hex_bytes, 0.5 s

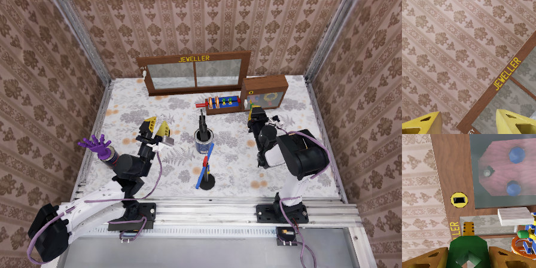R 199 786 580, -13 -3 99, -7 100 2, 28. L -173 637 426, 34 -32 88, 67 75 1, 38. Camera 947, -3 86 50, 100 4 0

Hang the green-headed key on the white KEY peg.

45749871768B57B6A6FFF8827DB96675988F82596C
